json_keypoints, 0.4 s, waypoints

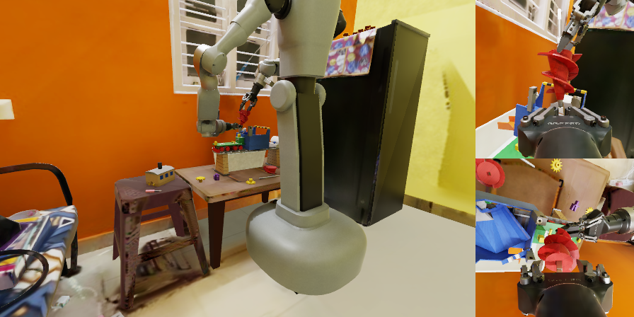R 365 86 394, 27 41 -87, -27 90 34, 64. L 341 118 303, 32 -94 -8, -94 -33 14, 10. Camera -814 885 450, 81 -53 -25, -54 -84 1
{"right": {"points": [332.1, 37.4, 498.3, 376.4, 48.4, 379.6, 353.6, 124.1, 407.8]}, "left": {"points": [302.9, 231.5, 312.8, 327.3, 113.4, 305.0, 354.9, 123.0, 300.9]}}

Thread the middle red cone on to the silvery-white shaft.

{"right": {"points": [322.3, 23.7, 527.8, 366.5, 33.6, 408.7, 343.7, 111.0, 437.5]}, "left": {"points": [303.5, 233.8, 311.4, 332.9, 117.3, 302.7, 351.5, 124.0, 300.0]}}
